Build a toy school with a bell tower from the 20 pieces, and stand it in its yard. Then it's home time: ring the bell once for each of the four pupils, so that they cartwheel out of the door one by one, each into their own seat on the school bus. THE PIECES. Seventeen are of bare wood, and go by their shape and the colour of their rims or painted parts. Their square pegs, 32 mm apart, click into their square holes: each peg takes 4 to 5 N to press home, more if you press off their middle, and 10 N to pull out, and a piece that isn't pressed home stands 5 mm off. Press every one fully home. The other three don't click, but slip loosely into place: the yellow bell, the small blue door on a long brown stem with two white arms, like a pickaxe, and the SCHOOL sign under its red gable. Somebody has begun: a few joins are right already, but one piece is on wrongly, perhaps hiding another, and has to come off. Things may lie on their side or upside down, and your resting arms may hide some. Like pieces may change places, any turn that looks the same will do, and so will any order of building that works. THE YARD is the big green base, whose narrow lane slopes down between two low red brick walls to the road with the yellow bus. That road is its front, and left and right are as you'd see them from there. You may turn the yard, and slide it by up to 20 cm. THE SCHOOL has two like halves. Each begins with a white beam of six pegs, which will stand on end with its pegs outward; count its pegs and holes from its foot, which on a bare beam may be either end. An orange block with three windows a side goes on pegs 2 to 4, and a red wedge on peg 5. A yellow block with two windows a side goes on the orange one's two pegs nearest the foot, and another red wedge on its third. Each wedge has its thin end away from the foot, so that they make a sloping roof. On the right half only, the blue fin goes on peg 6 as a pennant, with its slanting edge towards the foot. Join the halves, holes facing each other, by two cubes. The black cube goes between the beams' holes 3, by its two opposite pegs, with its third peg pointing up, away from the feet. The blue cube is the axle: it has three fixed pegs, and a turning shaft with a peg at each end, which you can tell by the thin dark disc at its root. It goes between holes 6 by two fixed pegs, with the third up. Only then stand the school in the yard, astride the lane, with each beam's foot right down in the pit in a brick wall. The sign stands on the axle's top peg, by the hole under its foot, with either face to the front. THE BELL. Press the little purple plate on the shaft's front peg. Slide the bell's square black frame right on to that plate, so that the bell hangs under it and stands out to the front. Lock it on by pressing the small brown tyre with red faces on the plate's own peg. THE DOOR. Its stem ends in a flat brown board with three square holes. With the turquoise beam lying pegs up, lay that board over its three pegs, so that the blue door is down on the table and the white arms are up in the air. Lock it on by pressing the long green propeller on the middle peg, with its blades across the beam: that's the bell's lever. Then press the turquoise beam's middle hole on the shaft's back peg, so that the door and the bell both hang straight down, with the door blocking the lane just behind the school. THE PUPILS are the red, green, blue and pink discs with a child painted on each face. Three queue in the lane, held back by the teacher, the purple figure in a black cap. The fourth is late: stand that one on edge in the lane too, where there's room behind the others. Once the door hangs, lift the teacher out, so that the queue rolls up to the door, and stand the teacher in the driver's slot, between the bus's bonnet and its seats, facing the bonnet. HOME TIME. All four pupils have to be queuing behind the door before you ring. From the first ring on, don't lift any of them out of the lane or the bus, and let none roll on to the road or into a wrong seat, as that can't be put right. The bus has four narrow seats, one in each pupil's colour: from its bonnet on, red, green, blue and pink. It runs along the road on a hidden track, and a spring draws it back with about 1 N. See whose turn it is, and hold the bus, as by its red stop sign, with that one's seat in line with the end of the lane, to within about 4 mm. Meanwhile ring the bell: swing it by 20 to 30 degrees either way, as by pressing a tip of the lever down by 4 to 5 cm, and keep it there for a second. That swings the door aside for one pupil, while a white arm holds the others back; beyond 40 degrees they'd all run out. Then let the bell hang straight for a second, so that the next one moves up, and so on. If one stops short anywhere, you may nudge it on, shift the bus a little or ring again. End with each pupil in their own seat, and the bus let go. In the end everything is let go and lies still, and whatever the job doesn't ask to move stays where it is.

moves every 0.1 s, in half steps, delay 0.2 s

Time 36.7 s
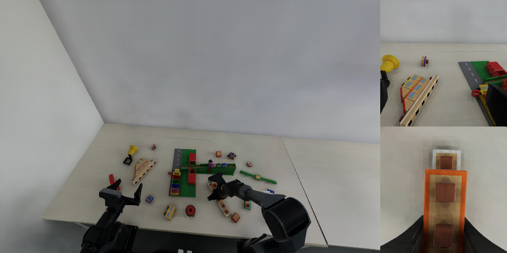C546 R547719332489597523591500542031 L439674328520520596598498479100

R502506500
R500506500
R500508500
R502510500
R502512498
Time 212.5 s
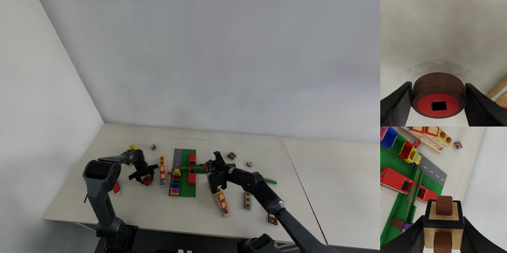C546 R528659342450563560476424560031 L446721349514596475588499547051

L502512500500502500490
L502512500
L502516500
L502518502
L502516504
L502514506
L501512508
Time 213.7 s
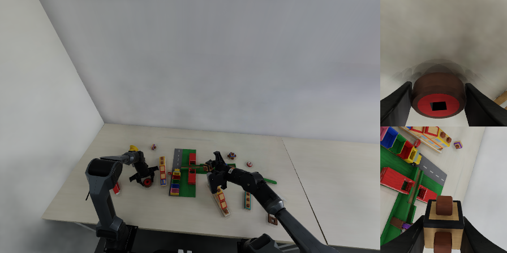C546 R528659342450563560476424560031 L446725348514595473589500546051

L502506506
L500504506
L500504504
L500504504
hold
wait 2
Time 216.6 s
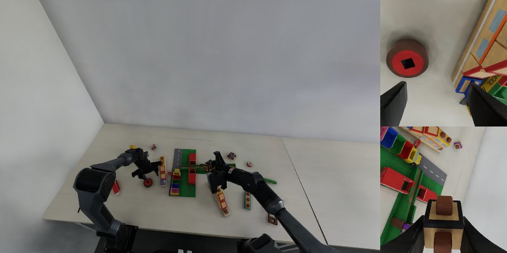C546 R528659342450563560476424560031 L456709351525597493591479535059

L560454504543508479495
L561456508545508479500
L561462516545506483500
L562464524547504485500
L563476540547500491500
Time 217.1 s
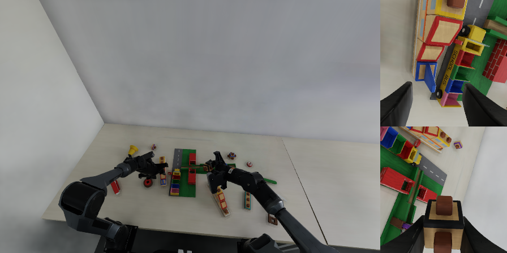C546 R528659342450563560476424560031 L469702351538591518589459519051

L564484550548496495500
L554502556546490505500
L542520555541486515500
L521522541536486522500
L502514522524488520500
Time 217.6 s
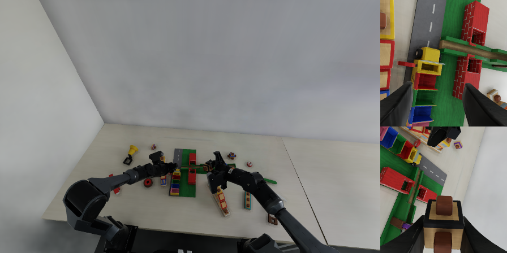C546 R528659342450563560476424560031 L483701359539580546589454505051

L489514513520486525500
L474514500518484531500
L463512493521484537500
L447504482521484541500
L438500474517484541500
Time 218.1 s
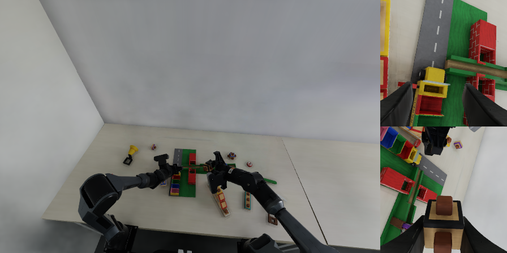C546 R528659342450563560476424560031 L482704361520577561595470506051

L453498481512488529500
L455498487510490523500
L459496491508490522500
L459498491508492522500
L469498492505492516500
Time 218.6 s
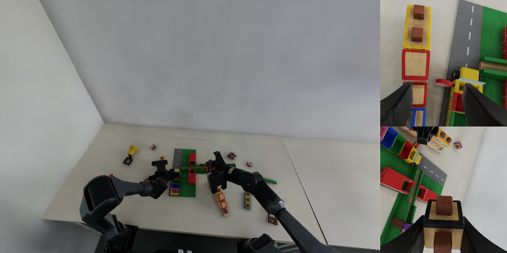C546 R528659342450563560476424560031 L473705357498573568599492511051

L478504502503496510500
L487508509502496506500
L489512513
L489512515
L489510517
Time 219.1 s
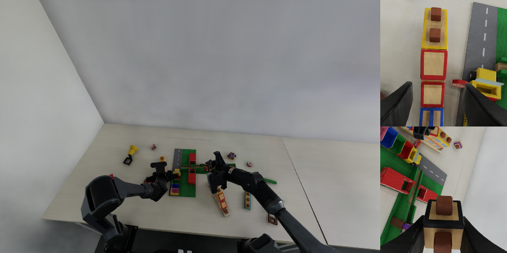C546 R528659342450563560476424560031 L469707357491572569599500513051

L491510515
L493508513
L494506506
L496504504
L498502502
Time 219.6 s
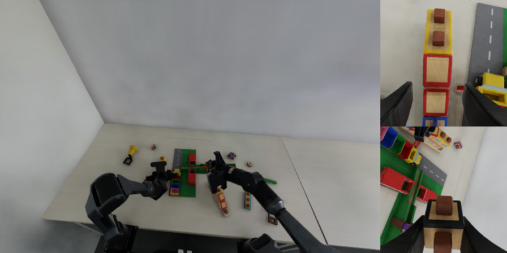C546 R528659342450563560476424560031 L468708359490571570599500514051

L496502502
L496502502
hold
hold
hold
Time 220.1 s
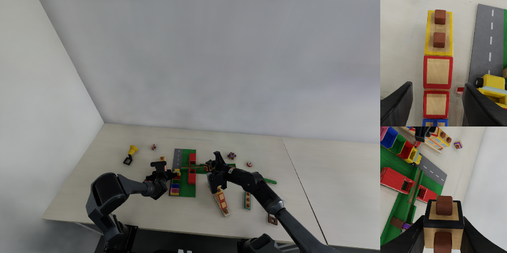C546 R528659342450563560476424560031 L468709360490571570599500514051

hold
hold
hold
L499508508
L497514514
L497516518
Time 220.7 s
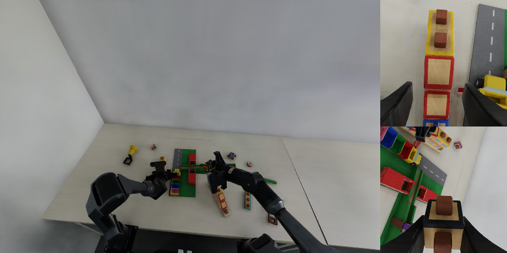C546 R528659342450563560476424560031 L468709360490571570599500515051

L501508514
L503506514
L505506514
L505504516
L505504518
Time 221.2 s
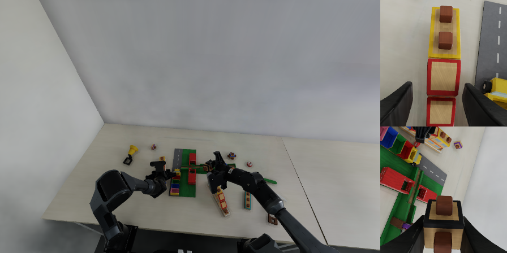C546 R528659342450563560476424560031 L466713362489572569599501515051

L505504520
L507502518
L509496513504500498460
L509494509504500498460
L507492508502500498465
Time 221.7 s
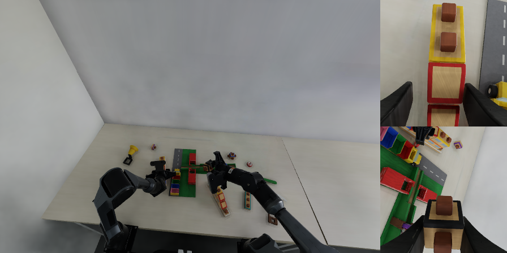C546 R528659342450563560476424560031 L466715364489572569599501514035

L507492508502498498470
L507494508502500498470
L506494506502500498470
L504494504
L502494504
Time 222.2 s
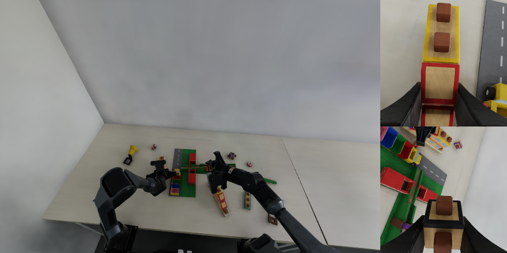C546 R528659342450563560476424560031 L466715364490572569599500515031

L502494504
L500496504
L500496502
L498496502
hold
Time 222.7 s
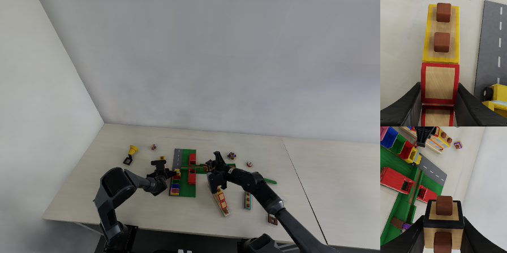C546 R528659342450563560476424560031 L467715364490572569599499515031

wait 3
R511504509502508500490 L500480500
R519510517504516502490 L500462500
R532514530508528505490 L506440502502498494490
R541518537513536509490 L514432503499498486490
R539512539519538517490 L530436506498500472490
R535504538526536522490 L541444509497502460490
R518492527528526530490 L547450509499502452490
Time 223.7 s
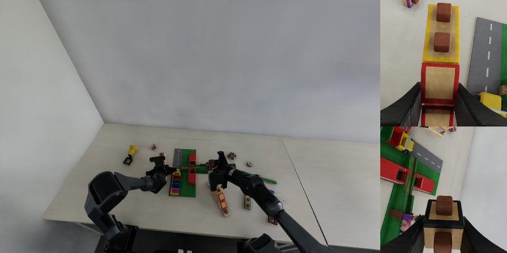C546 R533662347460558571490420559031 L468703366494571570599493516031

R503484516531518536490 L551450508498502450490
R482480497527504540490 L551446508498502448490
R469480484523496544490 L553440506498504448490
R453482465517482547490 L550436504496506448490
R445486454511474545490 L550432500496506448490
